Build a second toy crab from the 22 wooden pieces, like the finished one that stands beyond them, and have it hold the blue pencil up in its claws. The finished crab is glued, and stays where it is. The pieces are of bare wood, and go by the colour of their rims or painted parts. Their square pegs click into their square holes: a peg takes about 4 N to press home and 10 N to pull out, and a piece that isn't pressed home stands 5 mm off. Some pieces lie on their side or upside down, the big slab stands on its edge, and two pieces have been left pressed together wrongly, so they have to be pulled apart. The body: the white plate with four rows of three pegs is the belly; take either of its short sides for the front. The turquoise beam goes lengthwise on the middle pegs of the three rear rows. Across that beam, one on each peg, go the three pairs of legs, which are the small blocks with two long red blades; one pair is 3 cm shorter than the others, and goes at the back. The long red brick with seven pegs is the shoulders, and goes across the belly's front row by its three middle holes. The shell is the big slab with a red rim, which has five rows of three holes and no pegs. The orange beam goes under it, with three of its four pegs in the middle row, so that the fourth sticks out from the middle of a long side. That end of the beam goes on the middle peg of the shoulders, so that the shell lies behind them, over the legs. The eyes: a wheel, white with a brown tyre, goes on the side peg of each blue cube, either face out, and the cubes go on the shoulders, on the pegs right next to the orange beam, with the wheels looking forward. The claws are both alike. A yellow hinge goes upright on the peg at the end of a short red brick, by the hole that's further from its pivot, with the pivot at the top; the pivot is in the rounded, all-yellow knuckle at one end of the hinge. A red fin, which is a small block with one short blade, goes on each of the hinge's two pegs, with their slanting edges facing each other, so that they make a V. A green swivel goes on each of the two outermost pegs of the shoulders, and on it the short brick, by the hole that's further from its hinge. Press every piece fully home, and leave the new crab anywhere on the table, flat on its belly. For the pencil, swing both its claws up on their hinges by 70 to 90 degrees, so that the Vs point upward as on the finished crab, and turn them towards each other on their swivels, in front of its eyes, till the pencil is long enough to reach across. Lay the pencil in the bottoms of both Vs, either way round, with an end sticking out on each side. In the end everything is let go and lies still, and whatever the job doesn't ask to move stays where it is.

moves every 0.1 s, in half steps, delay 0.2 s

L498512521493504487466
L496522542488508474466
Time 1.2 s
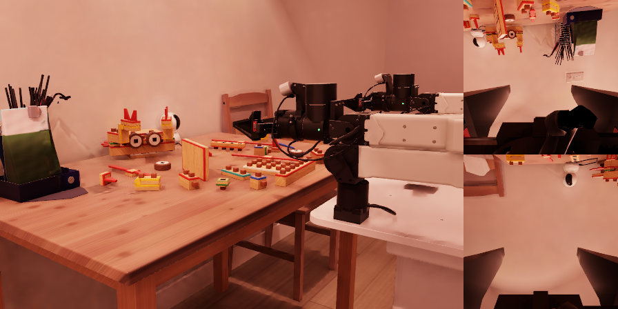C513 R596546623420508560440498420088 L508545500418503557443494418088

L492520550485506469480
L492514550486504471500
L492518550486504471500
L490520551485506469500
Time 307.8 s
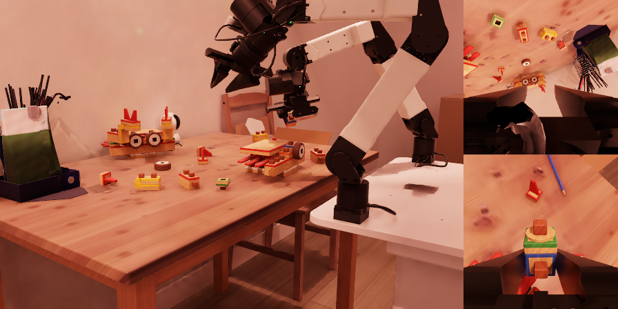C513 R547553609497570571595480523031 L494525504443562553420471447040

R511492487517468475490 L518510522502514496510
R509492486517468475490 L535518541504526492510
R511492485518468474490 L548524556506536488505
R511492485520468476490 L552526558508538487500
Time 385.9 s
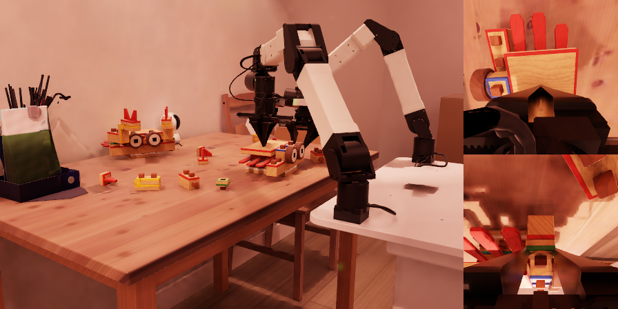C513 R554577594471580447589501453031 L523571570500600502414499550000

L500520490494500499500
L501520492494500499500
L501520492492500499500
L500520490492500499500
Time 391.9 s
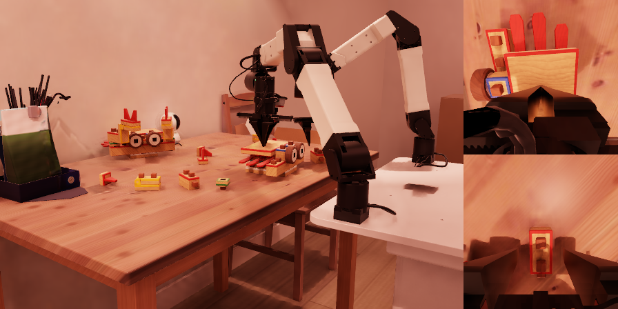C513 R571575615495598521599501515054 L523571570500600502414499550000

L501520492492500499500
L500520490492500499500
L500520490494500499500
L501520492494500499500
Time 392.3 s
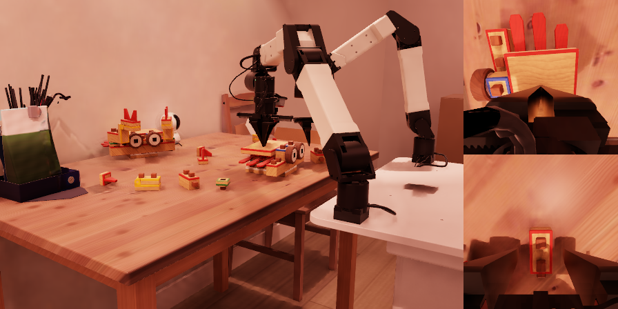C513 R571575615495598521599501515054 L523571570500600502414499550000

L501520492492500499500
L501520492492500499500
L500520490492500499500
L500520490494500499500
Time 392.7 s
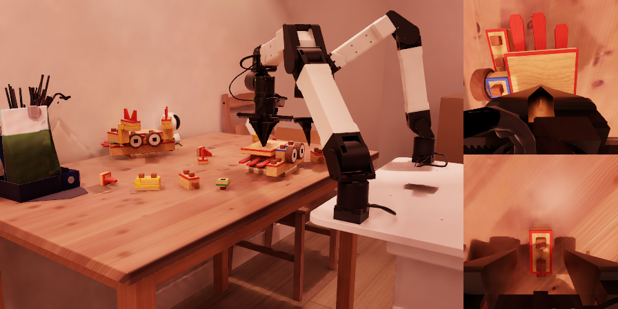C513 R571575615495598521599501515054 L523571570500600502414499550000

L500520490494500499500
L501520492492500499500
L501520492492500499500
L500520490492498499500
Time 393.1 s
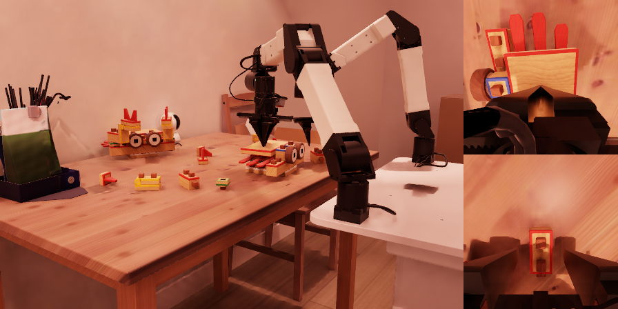C513 R571575615495598521599501515054 L523571570500600502414499550000

L500520490494498499500
L501520492494500499500
L501520492492500499500
L501520492492500499500
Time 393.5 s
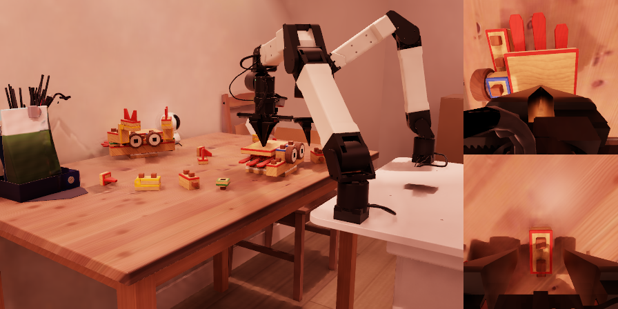C513 R571575615495598521599501515054 L523571570500600502414499550000

L500520490493500497500
L500520490494500499500
L503520490494500499500
L503520490492500499500
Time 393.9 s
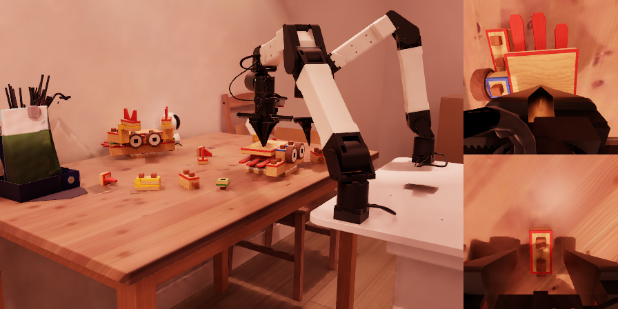C513 R571575615495598521599501515054 L523571570500600502414499550000

L501520492492500499500
R500524503 L500512493494500499500
R499546506 L499504496497500500500
R496550508 L500498497
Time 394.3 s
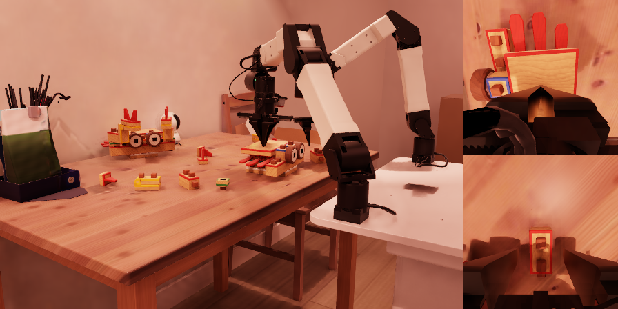C513 R571576615495598521599501515054 L523571570500600502414499550000

R491540509 L499492498500500500500
R490526507 L499494498
R494518505 L500496500
R496510501 L500496500
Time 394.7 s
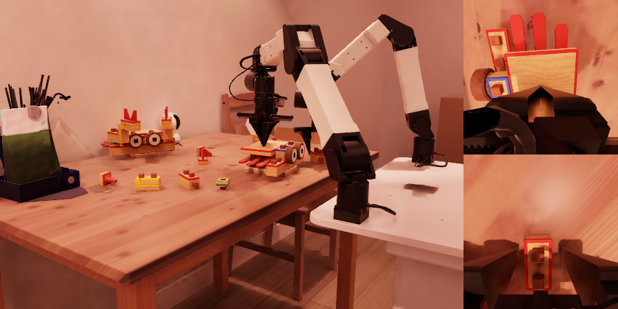C513 R571584616496598521599501515054 L523570570500600502414499550000

R497506500 L499496498
R497504500500500500465 L499496498
R498504501500500500465 L500496500
R498504501500500500479 L500496500
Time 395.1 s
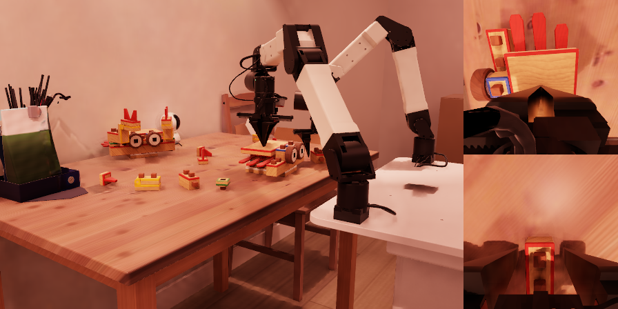C513 R571585617495598521599501515041 L523570570500600502414499550000

R497502500500500500489 L500496500
R497502500500500500489
R500502500500500500489
R499470498 L502478499503498498500
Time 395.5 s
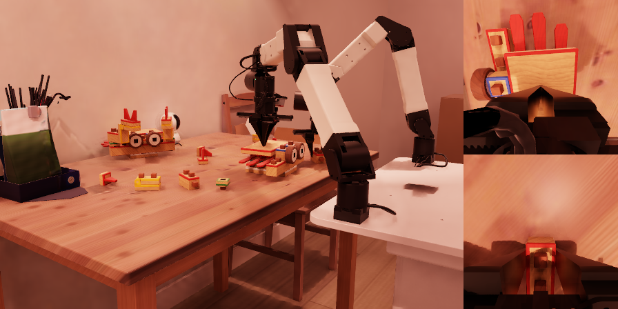C513 R571585617496598521599501515031 L523570570500600502414499550000

R499436496 L500458500508498494500
R491424484500482500490 L504464502519498486500
R486432473499466498490 L501482502529498479500
R483448466499458496490 L501496509535500477500
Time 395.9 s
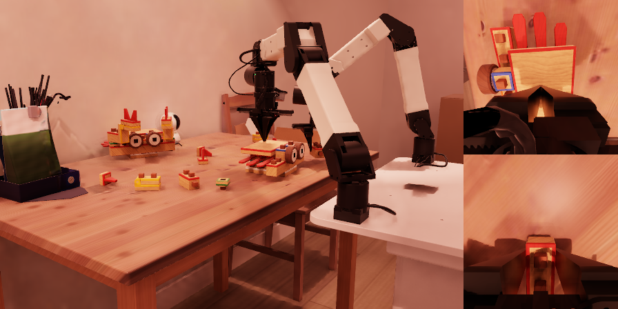C513 R569578616494598521599502517031 L523566570503600505413500550000

R481454467500456497490 L502496516539502479500
R479460468499456498490 L503496518540504481500
R477462468499456498490 L505498516542504482500
R477466468500454500490 L503512515537504486500
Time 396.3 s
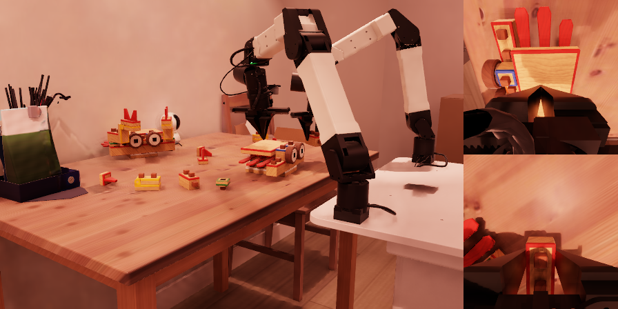C513 R563568610490598518590501544031 L523565569518594528412503548000

R478472466502454499490 L502524516530506491500
R478476466500454497490 L499524516518504494500
R478480466502454499490 L499514513509504499500
R481486470502456499490 L501512504503502500500
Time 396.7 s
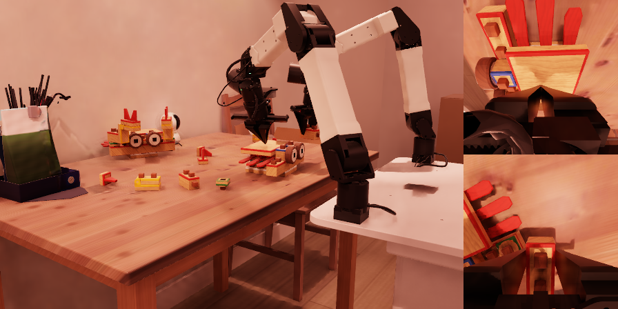C513 R558563604485598515576502565031 L524569570525587542413502549000

R480492472502458499490 L502516496497502500500
R487494482502472499490 L500512497
R493502487502480499490 L500510497
R493508490503486500490 L500514497497500500500
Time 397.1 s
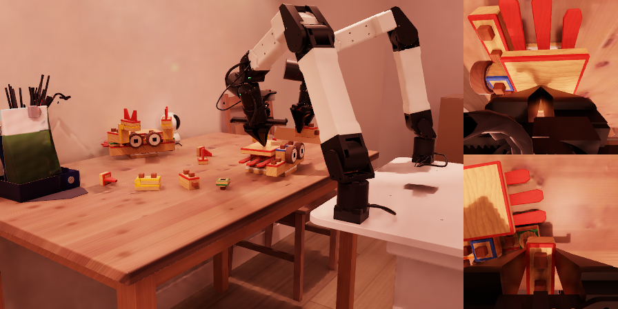C513 R552561598482598510555502583031 L524571570526587543413501549000

R493512490501488502490 L499516496
R493510490501488502490 L498516494496500501500
R493506493500490500490 L498518494494500502500
R496504495 L499524491491500501500
